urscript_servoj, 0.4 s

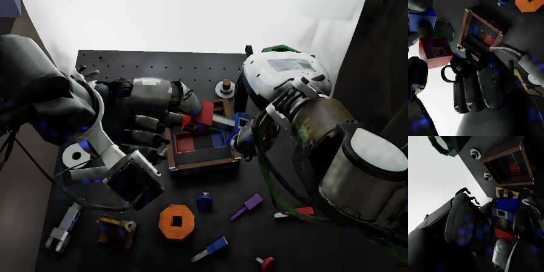R joints 3 -62 41 -59 -53 21, 442 -70 197, 9 76 -64, -100 9 -2, 32, tips 40 99 67, 43 41 73, 23 74 2, 36 73 -13, 47 71 -29. L joints -7 -67 63 9 78 -71, 450 3 218, 48 -85 -23, 10 31 -95, 32, tips 35 -100 77, 32 -40 80, 25 -73 17, 41 -70 5, 56 -67 -8. Camera 165 -14 701, 46 -1 -89, -2 -100 0
servoj([0.0453, -1.0828, 0.7235, -1.0352, -0.9269, 0.3589]) # right
rq_move(171) # right
set_thumb([0.040, 0.099, 0.067]) # right
set_index([0.043, 0.041, 0.073]) # right
set_middle([0.023, 0.074, 0.002]) # right
set_ring([0.036, 0.073, -0.013]) # right
set_little([0.047, 0.071, -0.029]) # right
servoj([-0.1282, -1.1756, 1.1076, 0.1564, 1.3542, -1.2350]) # left
rq_move(169) # left
set_thumb([0.035, -0.100, 0.077]) # left
set_index([0.032, -0.040, 0.080]) # left
set_middle([0.025, -0.073, 0.017]) # left
set_ring([0.041, -0.070, 0.005]) # left
set_little([0.056, -0.067, -0.008]) # left

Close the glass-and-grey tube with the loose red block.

servoj([0.0989, -1.1086, 0.8301, -0.7964, -0.8858, 0.1651]) # right
rq_move(255) # right
set_thumb([0.040, 0.099, 0.066]) # right
set_index([0.043, 0.040, 0.073]) # right
servoj([-0.0790, -1.1164, 1.0566, 0.1933, 1.2009, -1.1787]) # left
rq_move(255) # left
